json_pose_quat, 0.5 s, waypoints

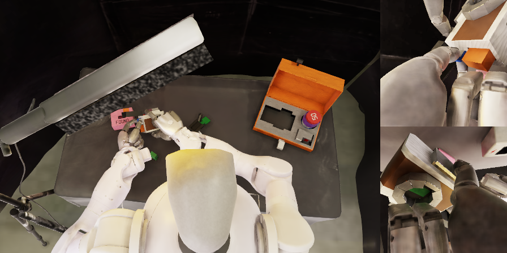R 445 201 99, 28 55 -79, -83 -29 -48, 78, tips -49 -60 200, -48 -154 197, -18 -80 97, 2 -80 89, 20 -86 80. L 449 256 132, 86 -50 -10, 25 58 -77, 2, tips -33 95 190, -32 105 190, -16 78 99, 5 79 94, 23 83 83. Camera 9 25 1272, 34 2 -94, 3 -100 -1
{"right": {"position": [0.445, 0.201, 0.099], "rotation": [0.321, -0.801, 0.504, 0.030], "gripper": 0.078, "thumb": [-0.049, -0.060, 0.200], "index": [-0.048, -0.154, 0.197], "middle": [-0.018, -0.080, 0.097], "ring": [0.002, -0.080, 0.089], "little": [0.020, -0.086, 0.080]}, "left": {"position": [0.449, 0.256, 0.132], "rotation": [0.509, -0.134, 0.730, -0.436], "gripper": 0.002, "thumb": [-0.033, 0.095, 0.190], "index": [-0.032, 0.105, 0.190], "middle": [-0.016, 0.078, 0.099], "ring": [0.005, 0.079, 0.094], "little": [0.023, 0.083, 0.083]}}

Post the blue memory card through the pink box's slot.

{"right": {"gripper": 0.066, "thumb": [-0.050, -0.059, 0.200]}, "left": {"position": [0.437, 0.283, 0.140], "rotation": [0.503, -0.116, 0.738, -0.435], "gripper": 0.000}}
